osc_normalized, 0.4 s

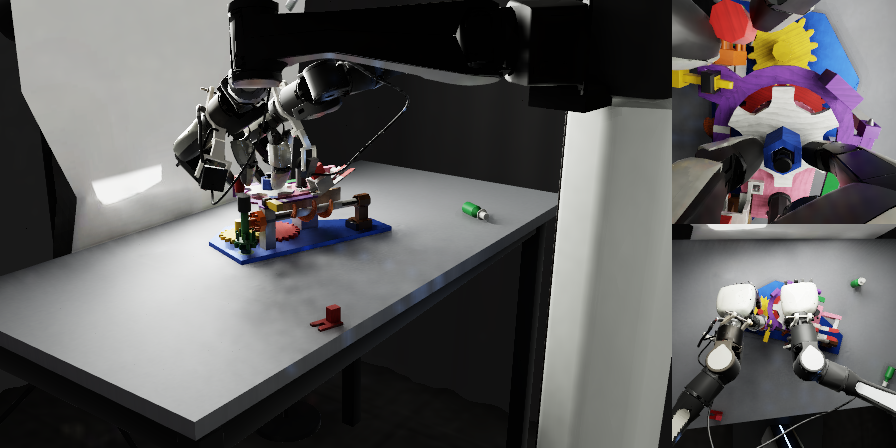R 518 71 116, 0 0 -100, 100 -8 0, 26, tips -12 -98 80, -12 -45 85, -23 -74 14, -41 -74 7, -58 -73 -5. L 502 156 135, -3 -66 -75, 96 20 -21, 15, tips 13 -92 77, 14 -50 76, 18 -72 14, 35 -73 4, 53 -71 -3. Camera -527 1046 492, 64 -71 -31, -74 -67 0

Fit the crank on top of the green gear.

[0.002, -0.013, -0.006, 0.001, -0.004, -0.009, 0.22, 0.002, -0.015, 0.003, 0.001, 0.008, 0.003, 0.000, 0.000, 0.000, 0.000, 0.000, 0.000, 0.000, 0.000, 0.000, 0.000, 0.000, 0.000, 0.000, 0.000, 0.000, 0.40, -0.003, -0.017, 0.005, 0.000, 0.006, 0.002, 0.000, 0.000, 0.000, 0.000, 0.000, 0.000, 0.000, 0.000, 0.000]
